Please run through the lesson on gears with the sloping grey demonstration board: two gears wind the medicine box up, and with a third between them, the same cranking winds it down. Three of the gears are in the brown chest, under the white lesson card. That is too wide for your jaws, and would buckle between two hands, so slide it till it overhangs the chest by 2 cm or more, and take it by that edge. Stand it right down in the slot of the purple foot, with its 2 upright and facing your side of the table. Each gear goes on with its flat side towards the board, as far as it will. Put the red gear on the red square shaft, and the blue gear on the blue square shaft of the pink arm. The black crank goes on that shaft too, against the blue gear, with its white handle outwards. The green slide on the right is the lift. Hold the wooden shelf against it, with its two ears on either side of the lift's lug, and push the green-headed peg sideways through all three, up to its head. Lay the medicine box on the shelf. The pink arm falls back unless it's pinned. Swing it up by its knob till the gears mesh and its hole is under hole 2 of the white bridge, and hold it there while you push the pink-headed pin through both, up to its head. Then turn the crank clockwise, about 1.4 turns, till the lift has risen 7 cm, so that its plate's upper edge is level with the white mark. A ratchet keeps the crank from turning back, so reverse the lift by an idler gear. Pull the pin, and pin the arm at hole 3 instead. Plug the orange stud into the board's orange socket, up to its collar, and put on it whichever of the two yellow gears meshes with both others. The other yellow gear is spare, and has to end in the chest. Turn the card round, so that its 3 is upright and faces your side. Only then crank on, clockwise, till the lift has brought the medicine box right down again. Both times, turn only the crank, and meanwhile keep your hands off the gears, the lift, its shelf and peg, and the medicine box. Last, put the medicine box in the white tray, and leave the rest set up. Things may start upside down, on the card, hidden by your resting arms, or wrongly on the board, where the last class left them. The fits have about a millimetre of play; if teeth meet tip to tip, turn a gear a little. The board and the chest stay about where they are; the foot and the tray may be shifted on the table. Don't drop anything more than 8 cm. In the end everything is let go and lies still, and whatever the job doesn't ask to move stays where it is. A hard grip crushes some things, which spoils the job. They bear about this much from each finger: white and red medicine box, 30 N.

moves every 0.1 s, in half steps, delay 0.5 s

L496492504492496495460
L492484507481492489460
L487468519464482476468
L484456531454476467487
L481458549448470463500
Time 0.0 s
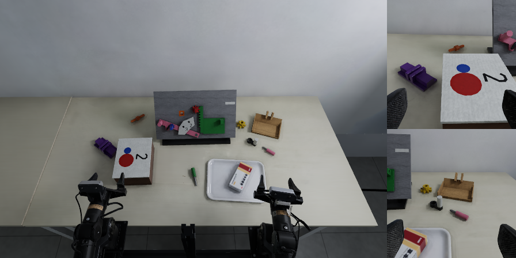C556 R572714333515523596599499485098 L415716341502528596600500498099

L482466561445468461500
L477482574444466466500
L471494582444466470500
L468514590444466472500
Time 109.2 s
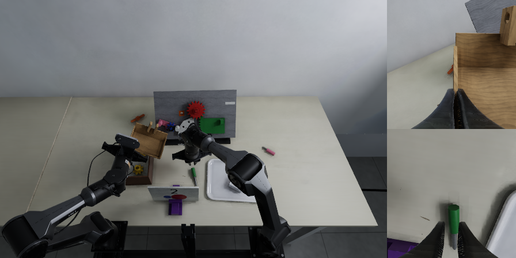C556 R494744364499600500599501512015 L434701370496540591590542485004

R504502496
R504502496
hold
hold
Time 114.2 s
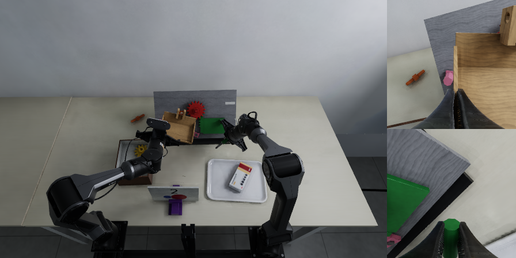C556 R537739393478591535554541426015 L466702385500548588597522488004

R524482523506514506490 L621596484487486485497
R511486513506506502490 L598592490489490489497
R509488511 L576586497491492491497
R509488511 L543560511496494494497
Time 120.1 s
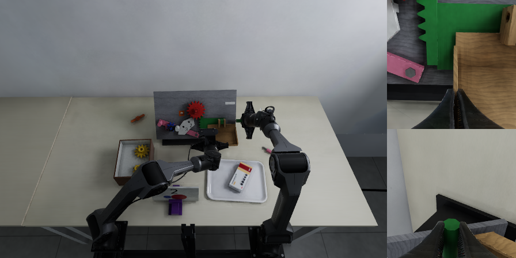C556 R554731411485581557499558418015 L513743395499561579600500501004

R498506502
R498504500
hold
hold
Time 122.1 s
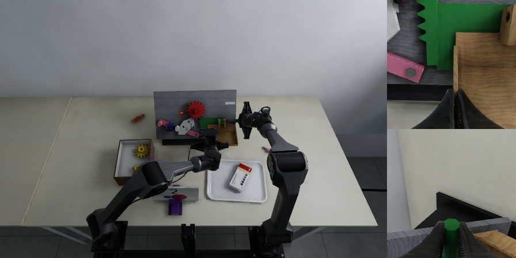C556 R551732412486580558500559419015 L513743395499561579600500501004

hold
hold
R500502498498498500490
R498502498
R488502499
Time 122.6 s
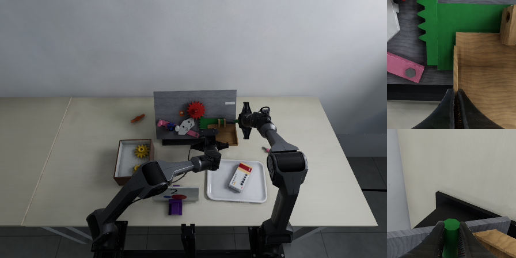C556 R551733412486580558500558419015 L513743395499561579600501501004

R480500497
R470500498
R460498499
R450498499
R440500500
R436500500
R446500499
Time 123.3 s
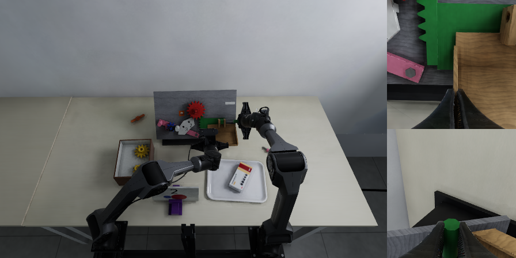C556 R550733412486581557500558419015 L513743395499561579600501501004

R472498500
R482500501
R488500501
R490500501
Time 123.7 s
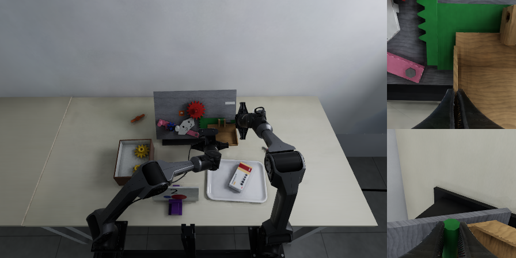C556 R546733412486581557500558418015 L513743395498561579600501502004

R490498501
R490498501
R490500501
R490500501
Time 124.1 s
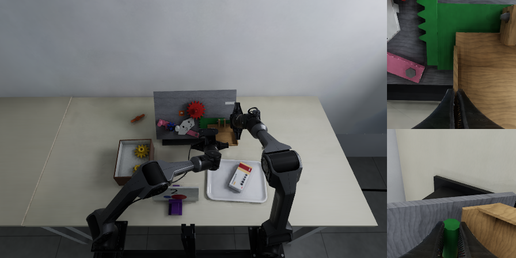C556 R541733412486581557500558419015 L513743395498561579600501502004

R490498501
R490500499
R492500501
R492500501
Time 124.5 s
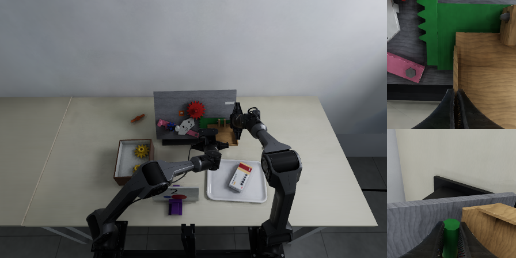C556 R541733412486581557500558418015 L513743395498561579600501502004

R492500501
R494500500
R494500500
R494500500
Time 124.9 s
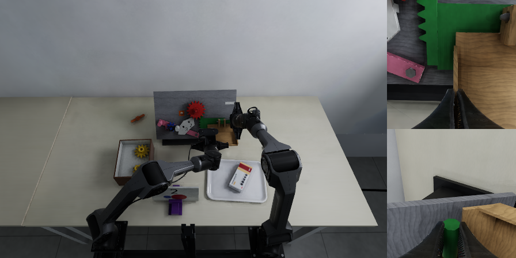C556 R541733412486581557501558418015 L513743395498561579600501502004

R494500500
R494500500
R494500500
R494500500
R494500500
R496500500
R496500498
R496500500500500500523 L500500498500500500523
R496500500500500500523 L500500500500500500523
R500498500500500500518 L502498498500500500516
R526494504 L508492495
R534494506502506500500 L508492493
R528494504 L508492493
R516494501 L506492496
R508486493 L503486490
R505478486 L505478482
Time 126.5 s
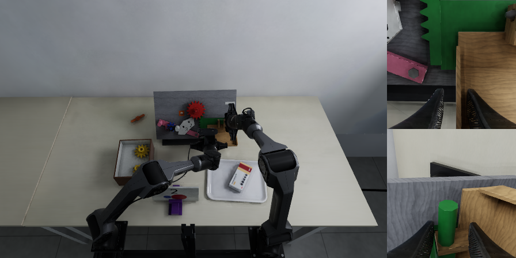C556 R536734411484581556503557418037 L511744396497561579600503502026

R510464463498498496500 L504464462
R516456439493494492500 L501454446
R518480403483476481500 L478456443500496498500
R518506377474458470500 L461460448498492496500
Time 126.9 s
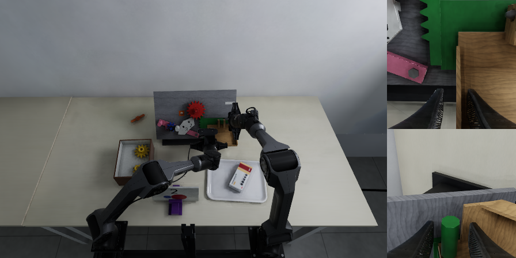C556 R539733412485581557501558418037 L511744396497561579600503502026

R519538356463440460500 L421462457498486496500
R518554345459432457500 L391460463500480498500
R520560338457424457500 L371458464500476498500
R520560338455422459500 L366456467502476500500
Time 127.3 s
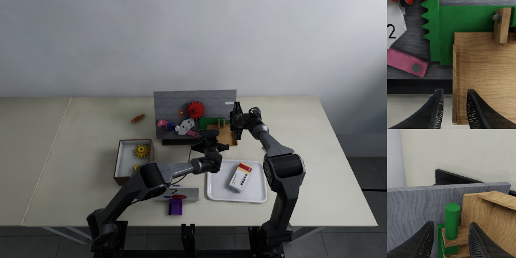C556 R540727407485581556504558418037 L512739390497561579600503501026

R520556340456420465500 L388462475502480500500
R520554342454420469500 L413468482502484500500
R518542371462434476500 L449480491502490500500
R513532397469448482500 L474490496
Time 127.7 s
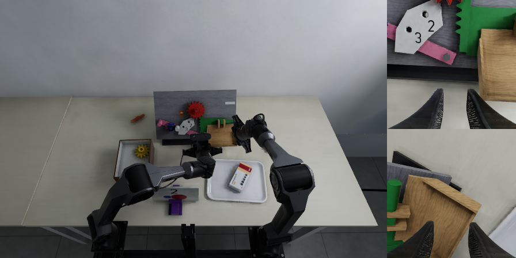C556 R544731385487592537538539416037 L501733382493562578600502507026

R510516439481470489500 L486496499
R508508465490484493500 L490498501
R507502482496494494500 L490500501
R505502484496496496500 L490498501
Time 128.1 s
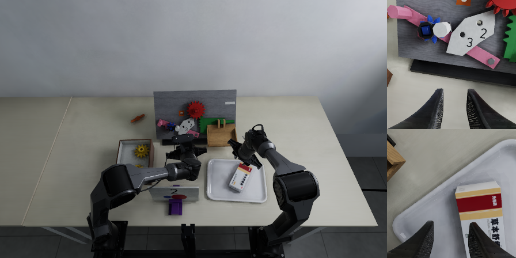C556 R547740361494599510575511435037 L484726378485562577598502517026

R505502486496496496500 L492498501
R503502486496498496500 L494498500
R503502488
R501502492
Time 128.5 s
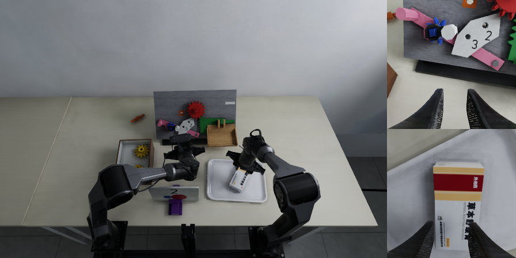C556 R547742353498600502585503447037 L483726378484562577598502518026

R502502496
hold
hold
hold
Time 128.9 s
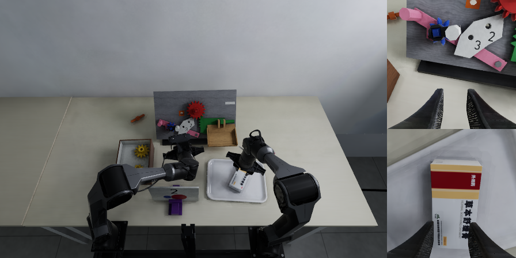C556 R548742352499600501586501449037 L482726377484562577598502519026

R500500500500500500540
R500500500500500500540
R500500500500500500531
R500500500500500500511
hold
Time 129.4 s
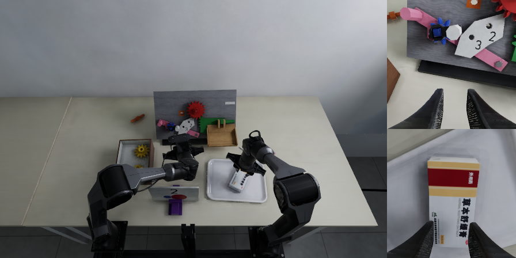C556 R548742351500600500586500449037 L482726377484562577598502520026

hold
hold
hold
R500512502
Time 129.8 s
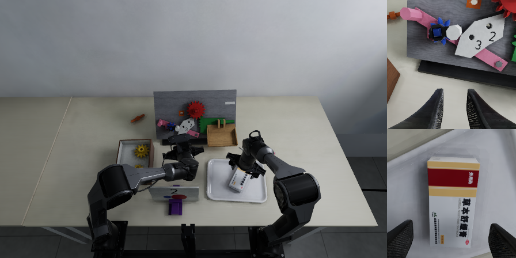C556 R548742351500600500586500449080 L482726377484562577598502520026

R500522504
R500544506
R501562508
R501568508
R501562508
R499546508
R498532506
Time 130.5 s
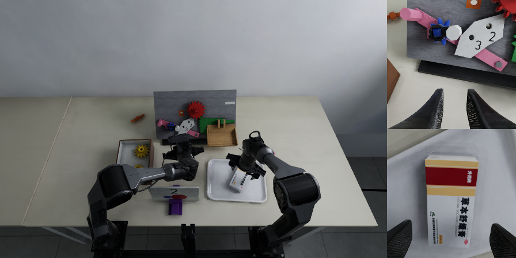C556 R548744350500600499586500449081 L482726377484562577598502519026

R500520506
R500514504
R500510504
R500510502
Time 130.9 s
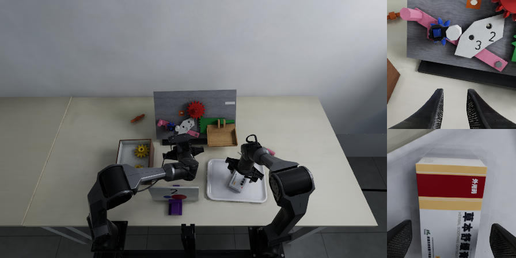C556 R548753350500600499586500449081 L482726377484562577598502519026

R500510502
R500510504
R500506502
hold
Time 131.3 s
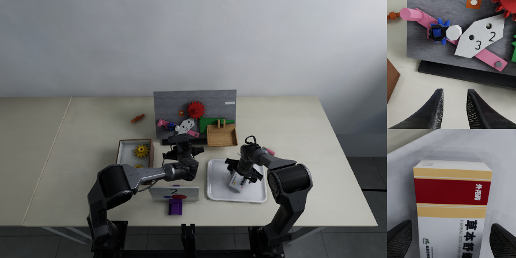C556 R548755351500600500586500449081 L482726377484562577598502519026

hold
hold
R500502500500500500495
R500500500500500500495
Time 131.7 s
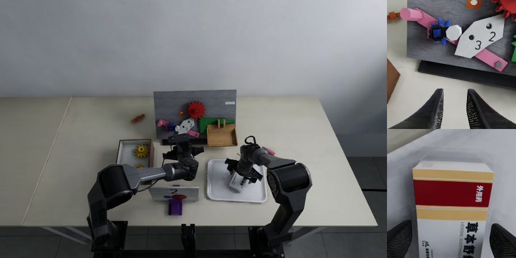C556 R548756351500600500586500449081 L482726377484562577598502519026

R500500500500500500492
R500500500500500500492
R500500500500500500492
R500500500500500500492
R500500500500500500492
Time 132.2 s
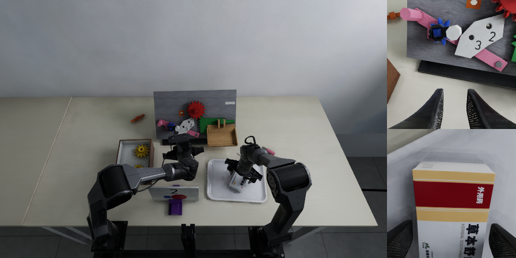C556 R548756351500600500586500449078 L482726377484562577598502519026

R500500500500500500492
R500500500500500500492
R500500500500500500492
R500500500500500500492
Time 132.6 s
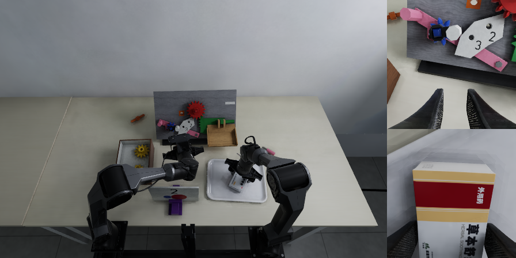C556 R548756351500600500586500449067 L482726377484562577598502519026

R500500500500500500495
hold
hold
hold
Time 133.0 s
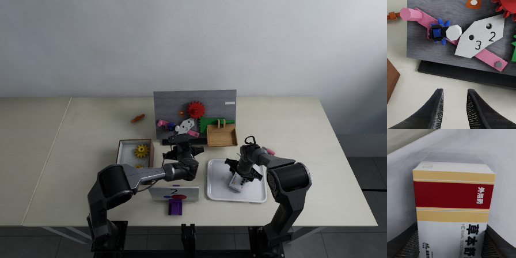C556 R548756351500600500586500449056 L482726377484562577598502519026

R500490500500500500506 L484494495
R500480500 L465490490500496500500
R490454505500504502500 L433480482500490500500
R481426513504508502500 L410472476500484498500
R455406541508524505500 L414472477500484500500
R432400561510538507500 L429478481500486500500
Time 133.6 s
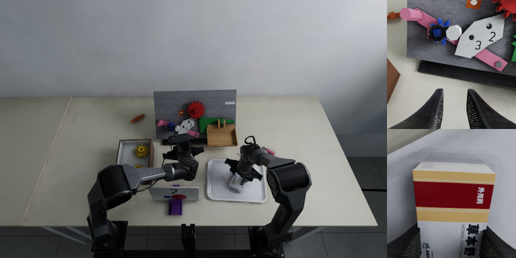C556 R548756351500600500586500449054 L481726377484562577598502519026

R419400581512554507500 L461492486498490498500
R414404592515566509500 L481502491498494498500
R424418601513576511500 L494506494
R437430610513582511500 L498506496
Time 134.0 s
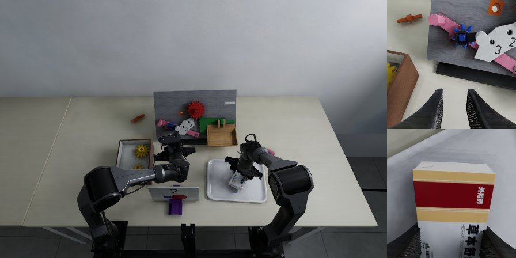C556 R547750352500600500585500447054 L471721375480561577597502524026

R466448620515588511500 L500504496
R488462627517592511500 L500504496
R507490608515580509500 L500504496
R520512589512566507500
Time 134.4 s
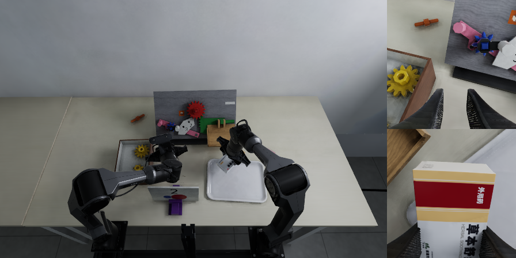C556 R534735366497600508566509425054 L464719373477560576596502528026

R519522551508540503500
R512522529506520504500
R505508516506508502500
R505500508
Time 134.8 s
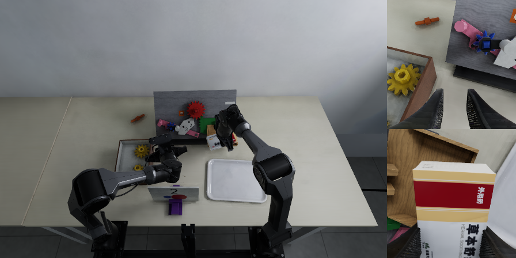C556 R526728386497598519524519405054 L464719373476561576596502529026

R504496504
R504494504
R504494504
R504494504
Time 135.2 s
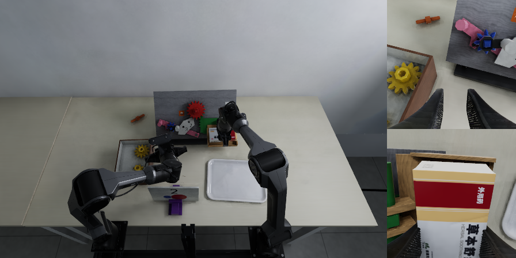C556 R529733394500598522503522402054 L464719372476561575596502529026

R502494504
R502494504
R500494504
R500496502
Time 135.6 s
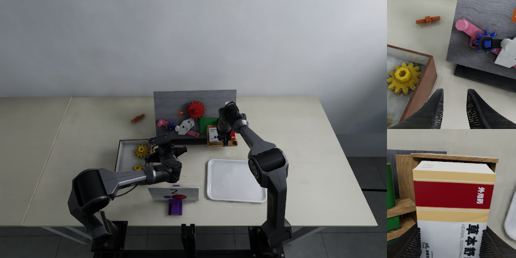C556 R529733394500597522502522403054 L464719372476561575596502529026

R500496502
R500496502
R500496502
R500496502
R498496502
R498496502
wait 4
R498504498498500502500
R496508498496498504500
R496518498
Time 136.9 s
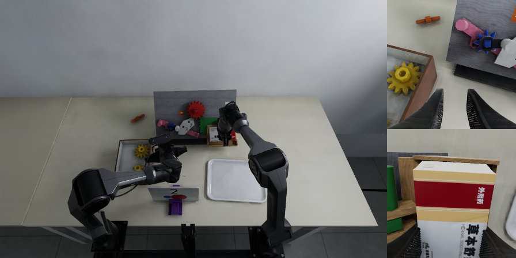C556 R529733394500597523501523403054 L464719372476561575596502529026

R496528498
R496536496
R497544492
R499542490494500502500
R499536490494500502500
R499528492494500500500
R497522492494500500500
R497520490494500500500
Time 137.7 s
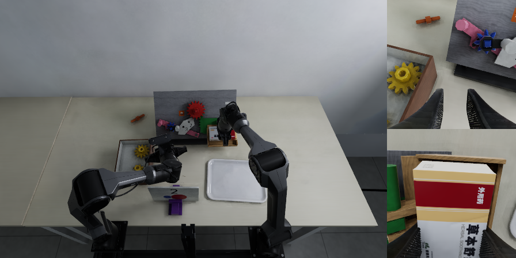C556 R529734395498597524501524403054 L464719372476561575596502529026

R497518492494500500500
R497518492494500500500
R497516492
R500512494
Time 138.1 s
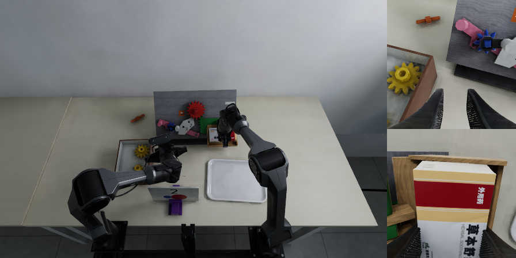C556 R529737395498597524501524403054 L464719372476561575596502529026

R500506494
R500504496
hold
hold
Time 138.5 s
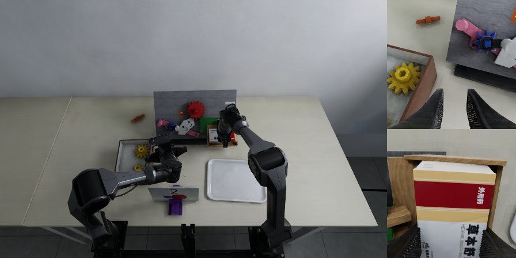C556 R529738395498597523501523403054 L464719372476561575596502529026

hold
R500500500500500500516 L500500500500500500516
R500498500500500500516 L500500500500500500516
R500498500500500500509 L500500500500500500508
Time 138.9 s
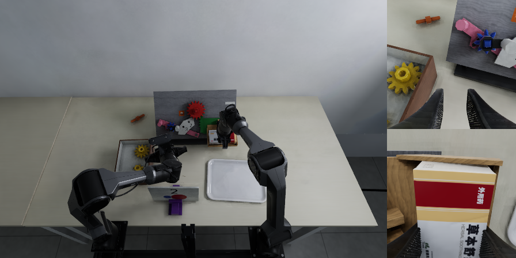C556 R529739394498598522501522402054 L464719372476561575596502529026

hold
hold
hold
R500490498 L495500518498510504500
R500482494 L492502537497520510500
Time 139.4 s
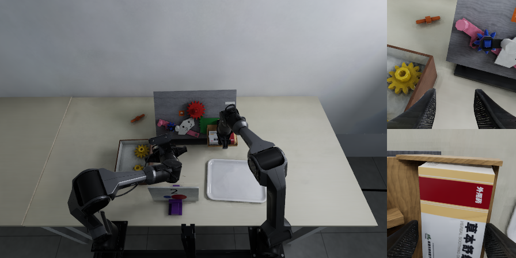C556 R529739394498598522501522402068 L464719372476561575596502529041

R497460488 L485504573493542522500
R497438484 L482504601492560531500
R497430486 L482504617492570535500
R495434490 L484504619492572537500
R496454494 L492504595494560528500
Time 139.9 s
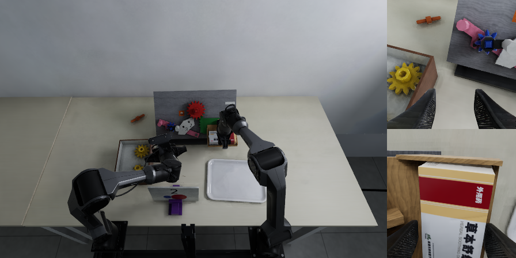C556 R529739394498598521501521402069 L463720373476562575596502529041

R496472496 L501502572495548520500
R496482498 L509500542497530510500
R496484500 L515500521498518504500
R496484500 L517500509500510500500
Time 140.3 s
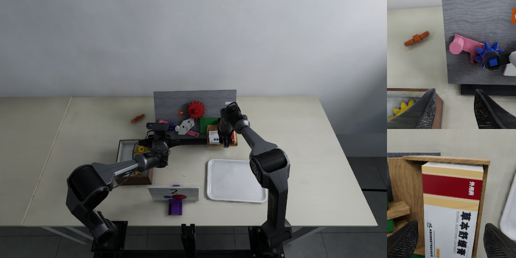C556 R529733392498598521500521402069 L458721389487563576598518502041

R496484500 L514500507500506498500
R496486500 L514500507
R498490502 L514500507
R498496500 L510500505
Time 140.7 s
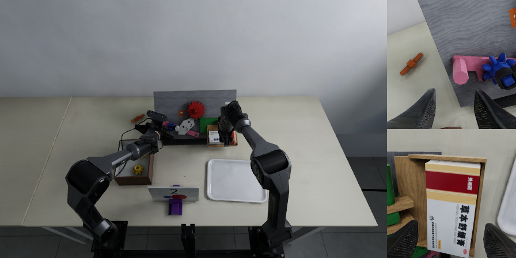C556 R529730392498598521501521402069 L455722399496565576593529480041

L506500504
hold
hold
hold
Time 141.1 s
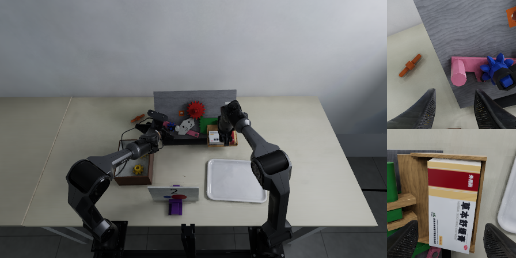C556 R529729392498598522501522402069 L456722400497565576593529478041

hold
L501506508
L499510516
L500522530
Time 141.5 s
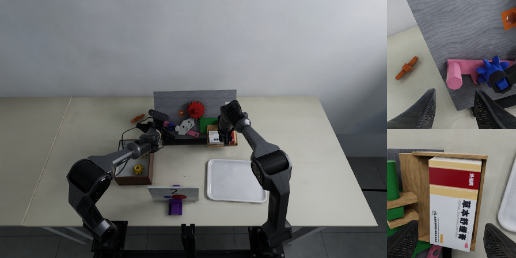C556 R529728392498598522501522402069 L457722400499565576593529477041

L499530542
L499530544
L501526540
L502516528
L501510518
L501502510
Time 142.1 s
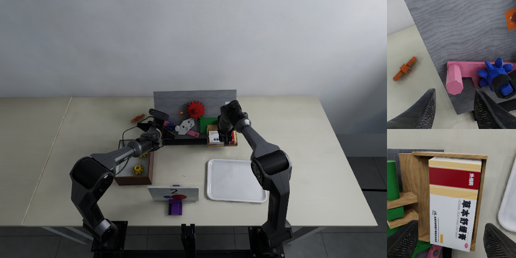C556 R529728392498598522501522402069 L457725403499566575593528477041

L500498506
L500496504
hold
hold
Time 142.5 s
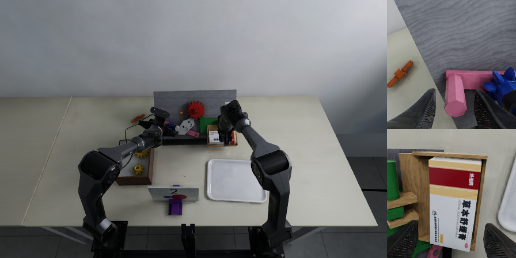C556 R529728392498598522501522402069 L457730409499566575593528477041

R500500500500498500469 L500498502504500500460
R500500500500498500469 L500498500504500500460
R500500500500500500482 L500500500502500500474
L498502498500500500482
